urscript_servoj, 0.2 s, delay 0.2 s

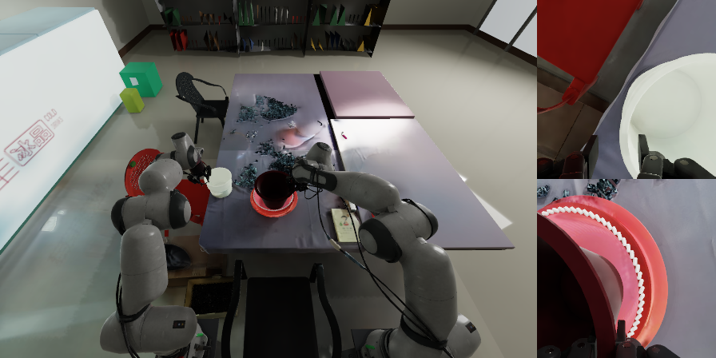R joints 20 39 1 -84 21 130 23, 672 -39 146, 4 31 -95, -21 -93 -31, 17. L joints 2 43 3 -79 -11 122 -22, 736 467 115, 4 -12 -99, 57 -81 12, 40. Camera -73 58 1096, 65 3 -76, 4 -100 0
servoj([0.3573, 0.6732, 0.0108, -1.4630, 0.3580, 2.2706, 0.4039]) # right
rq_move(206) # right
servoj([0.0389, 0.7431, 0.0512, -1.3764, -0.1899, 2.1319, -0.3892]) # left
rq_move(142) # left

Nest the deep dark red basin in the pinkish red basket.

servoj([0.3499, 0.7183, 0.0230, -1.4591, 0.3749, 2.3368, 0.3657]) # right
rq_move(254) # right
servoj([0.0363, 0.7734, 0.0449, -1.3778, -0.1969, 2.1853, -0.3870]) # left
rq_move(139) # left
